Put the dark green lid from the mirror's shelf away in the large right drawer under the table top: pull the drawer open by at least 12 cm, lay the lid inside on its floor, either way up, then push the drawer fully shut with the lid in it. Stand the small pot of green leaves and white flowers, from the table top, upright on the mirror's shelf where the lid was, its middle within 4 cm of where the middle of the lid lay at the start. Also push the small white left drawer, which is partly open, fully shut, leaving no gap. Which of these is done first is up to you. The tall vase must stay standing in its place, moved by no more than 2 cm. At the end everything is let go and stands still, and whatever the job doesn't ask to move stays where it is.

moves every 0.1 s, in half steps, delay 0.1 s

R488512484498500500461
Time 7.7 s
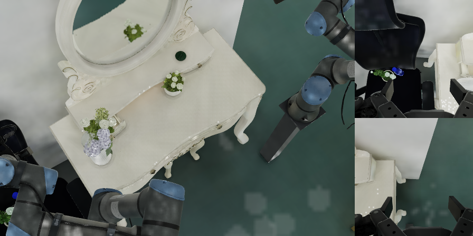C568 R611837528476589538583499556088 L355836348472589537581501559087

R478522469498500498461
R454548435494500497462
R441562413493500495478
R427576395491498495494
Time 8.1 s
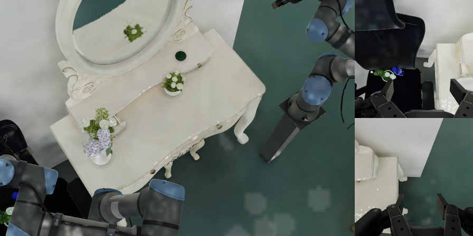C568 R604845519477591535583499556049 L355836348472589537581501559087

R425576393491498493500
R422580391491500495500
R422580389491500495500
R424580389491500495500
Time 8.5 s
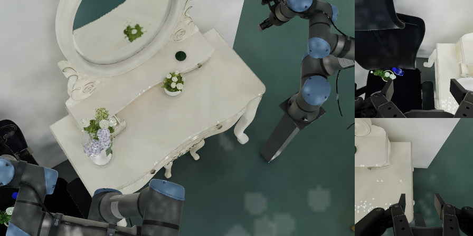C568 R590859499480593530582500557049 L355836348472589537581501559087

R426580389491498495500
R430582388495500495500
R433582384496500497500
R439584383
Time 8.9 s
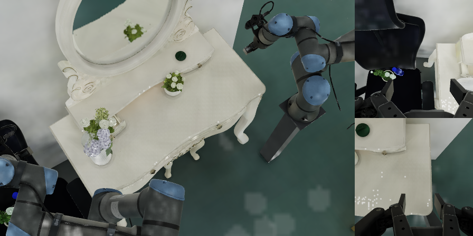C568 R578873479483595526582500557049 L355836348472589537581501559087

R445586382500498500500
R456588379505498505500
R462588378507500507500
R472588375513500510500
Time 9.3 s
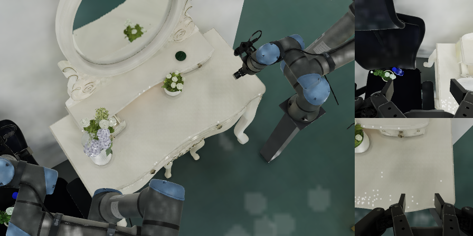C568 R569889457480594527582500558049 L355836348472589537581501559087

R480590376515500510500
R491590374519500513500
R495590374519500513500
R496594378522500515500
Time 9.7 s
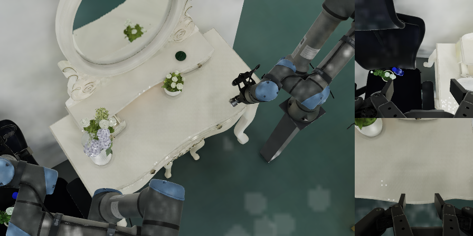C568 R566905434474589537582500557049 L355836348472589537581501559087

R495600384524500517500
R494616406528500520500
R492628420531500522500
R492638457533500523500
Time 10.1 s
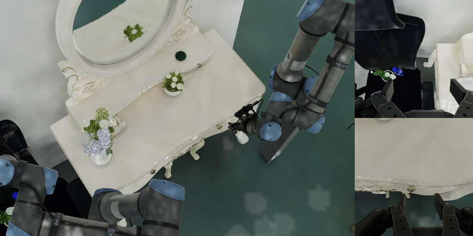C568 R565925416464578551582500557049 L355836348472589537581501559087

R489638474533500525500
R490610497526500518500
R492582499520500515500
R496538499509500507500
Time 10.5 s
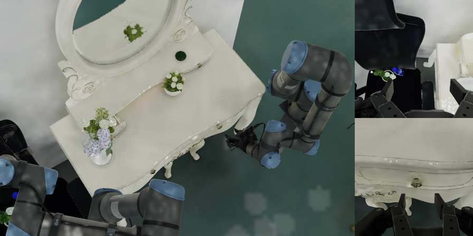C568 R563946413456563564582500557049 L355836348472589537581501559087

R498516498
hold
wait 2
R491512509500508500500
R481524520500516500500
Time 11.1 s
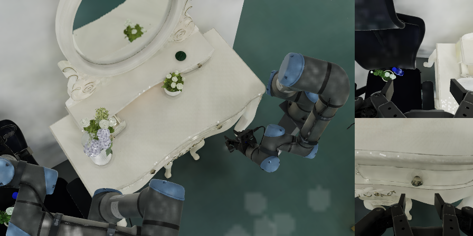C568 R563948413455561565582500557049 L355836348472589537581501559087

R467544538500532500500
R459552549500540500500
R461554551500534500500
R469548550500522498500
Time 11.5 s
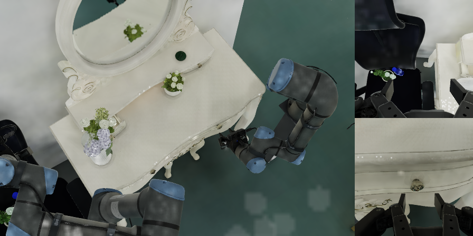C568 R556957421470561573592500538049 L355836348472589537581501559087

R481536540500508498500
R485528534
R494516517
R499508510
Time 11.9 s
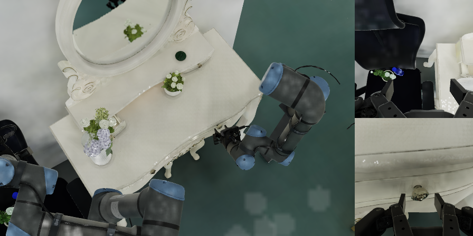C568 R553962427473562574594500535049 L355836348472589537581501559087

hold
hold
hold
R499500504500502500484
R499500506500502500484
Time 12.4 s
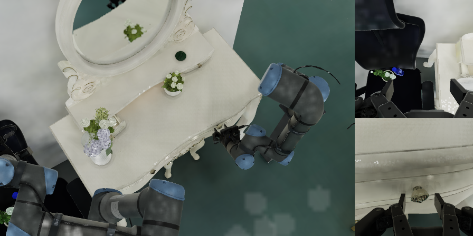C568 R553962427473562574594500535048 L355836348472589537581501559087

R499500504500502500485
hold
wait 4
R514502484
R527502465
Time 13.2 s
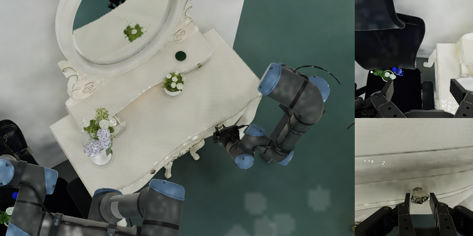C568 R553962427473562574594500534034 L355836348472589537581501559087

R547502438
R554500425
R562500415
R562500415
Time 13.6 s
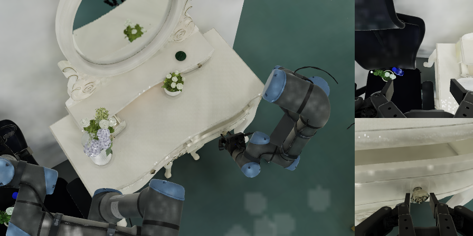C568 R562963414473561574594500534034 L355836348472589537581501559087

R562500415
R562500415
R562500415
R562500415
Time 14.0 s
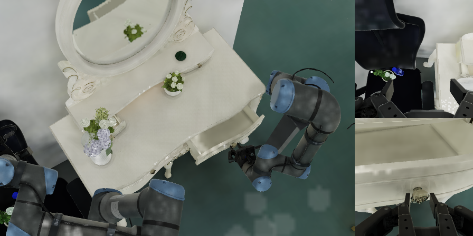C568 R573962399473562574594500534034 L355836348472589537581501559087

R552500428
R544502441
R524502471
R512502487
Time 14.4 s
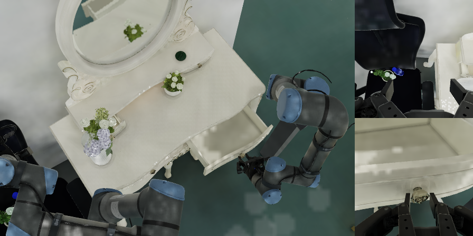C568 R581963387473562574594500534034 L355836348472589537581501559087

hold
hold
R500500502500500500539
R500500502500500500539
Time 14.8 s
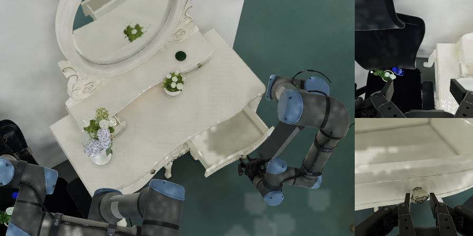C568 R581963387473562574594500534034 L355836348472589537581501559087

R505482495500500500538
R510462485500500500525
R512420483496494499513
R510392487490486497500
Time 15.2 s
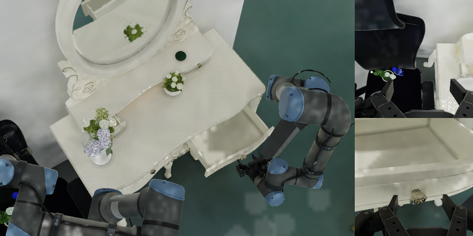C568 R583957386473562574594500535073 L355836348472589537581501559087

R492370513483474492500
R477368533478468487500
R457380565478470487500
R447392578479476489500
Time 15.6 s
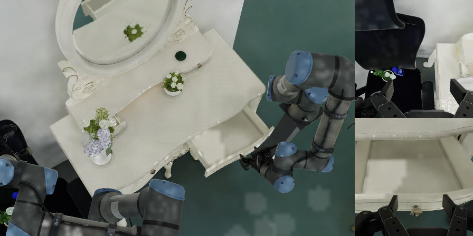C568 R580933391466572560586499550073 L355836348472589537581501559087

R437412597485484492500
R432420602487488494500
R427434609491494495500
R425440611490498497500
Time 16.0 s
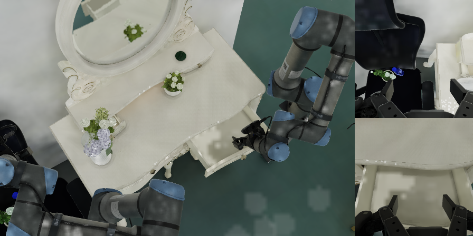C568 R568918409465578551582500558073 L355836348472589537581501559087

R424446613493500495500
R424448615494500497500
R424448615495500495500
R422448615494500497500
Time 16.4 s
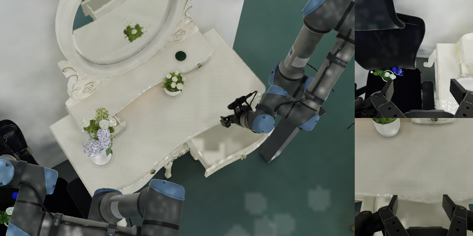C568 R554909430467581548582500557073 L355836348472589537581501559087

R420452614494500497500
R420458616494500497500
R418466618
R418472618496500497500
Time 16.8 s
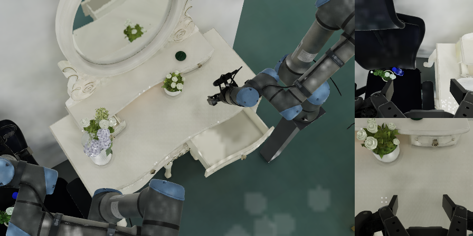C568 R540901451469584545582500557073 L355836348472589537581501559087

R415480620
R415486620498498498500
R415496622
R415500620
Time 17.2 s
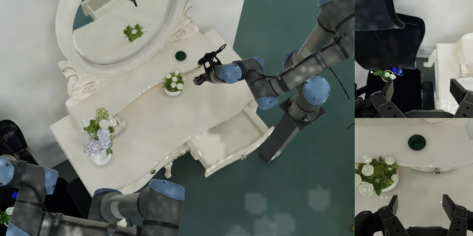C568 R524899473469585544582499558073 L355836348472589537581501559087

R418506616
R421506611
R440506585
R455504563
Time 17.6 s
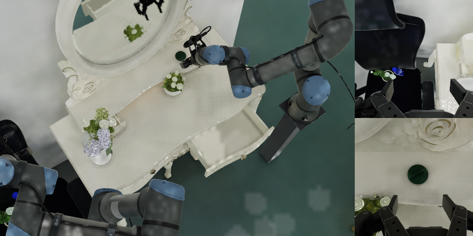C568 R511900493470585544582499558073 L355836348472589537581501559087

R478502527
R488500513
hold
hold
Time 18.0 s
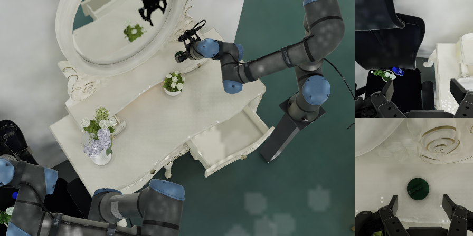C568 R508900497470585544582499558073 L355836348472589537581501559087

R492520511
R485540522
R477562533498502500500
R477570537
R478560531
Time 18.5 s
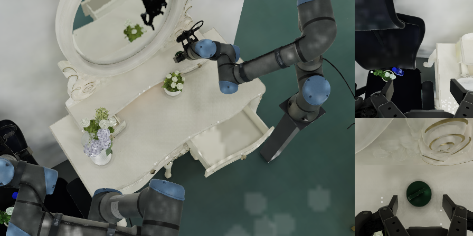C568 R505909502470585543582500557073 L355836348472589537581501559087

R485546524
R490522511
R497510506
hold
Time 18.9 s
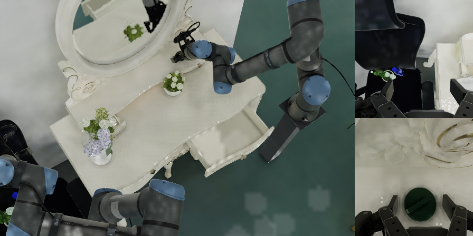C568 R503915505470585543582500557073 L355836348472589537581501559087

hold
hold
R500500502500500500460
R499500504500500500460
R499500504500500500460
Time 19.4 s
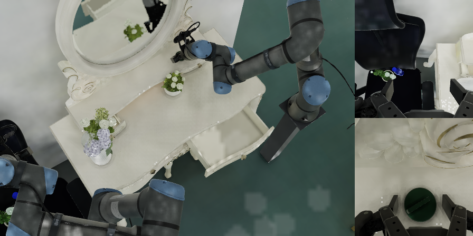C568 R503915505470585543582500557055 L355836348472589537581501559087

R500500502500500500460
R500500500500500500460
R500500500500500500460
R500500500500500500460
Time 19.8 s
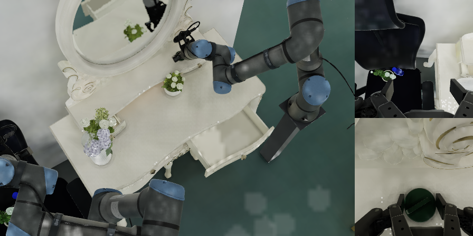C568 R503915505470585543582500557053 L355836348472589537581501559087

hold
R503480494
R508460489
R527428461494500497490
R545412437489500492490
